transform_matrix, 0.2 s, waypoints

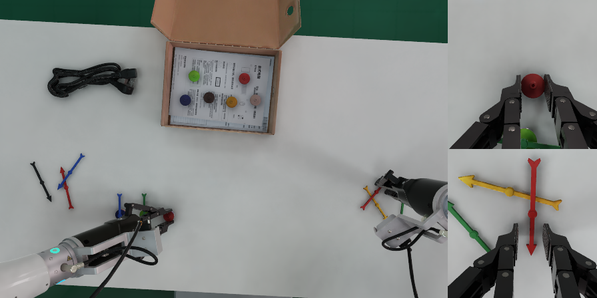R 449 -319 13, -5 4 -100, 64 77 0, 25. L 372 166 16, 9 -55 -83, -99 -16 0, 23. Camera 589 40 835, -7 0 -100, 2 -100 0
right matrix: -0.768 0.639 -0.055 0.449 0.637 0.769 0.043 -0.319 0.070 -0.002 -0.998 0.013; gripper: 0.025
left matrix: 0.137 -0.987 0.088 0.372 -0.821 -0.163 -0.547 0.166 0.554 0.003 -0.832 0.016; gripper: 0.023

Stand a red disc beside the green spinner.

right matrix: -0.775 0.630 -0.050 0.448 0.629 0.777 0.037 -0.318 0.062 -0.003 -0.998 0.012; gripper: 0.000
left matrix: 0.136 -0.987 0.090 0.372 -0.821 -0.163 -0.547 0.166 0.554 0.000 -0.832 0.016; gripper: 0.036
